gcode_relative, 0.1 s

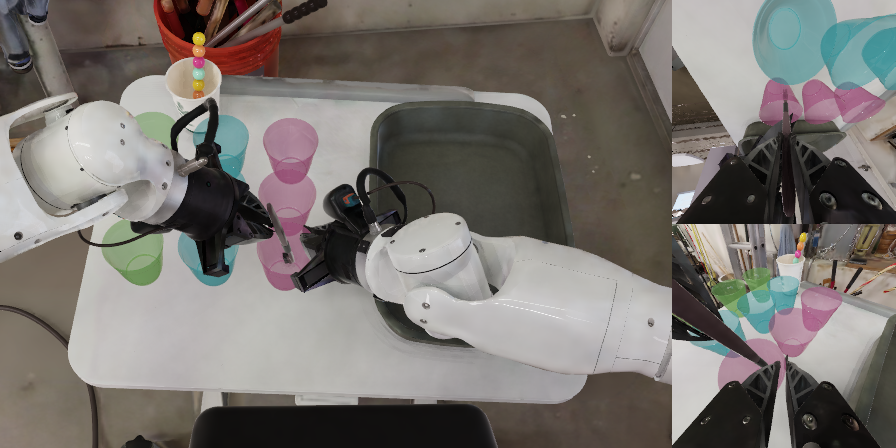R 436 23 70, 54 51 -67, 64 -77 -7, 3. L 411 62 136, 18 -61 -77, 98 13 13, 12. Camera -3 8 858, 50 -2 -87, 0 -100 3

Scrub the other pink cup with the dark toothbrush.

T1 G91 G1 X0.0 Y0.0 Z0.0 A0.0 B0.0 C0.0 S0.0
T2 G91 G1 X-2.9 Y-3.4 Z-0.4 A-1.8 B1.7 C-0.2 S0.0
